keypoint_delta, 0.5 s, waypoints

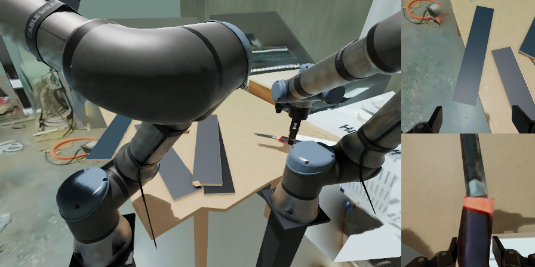R 404 514 775, 0 100 -1, 46 1 89, 48. L -420 181 697, -9 89 46, 97 -3 25, 88. Camera 584, 0 53 85, 100 0 0

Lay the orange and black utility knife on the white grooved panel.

R614499467518500536480499465
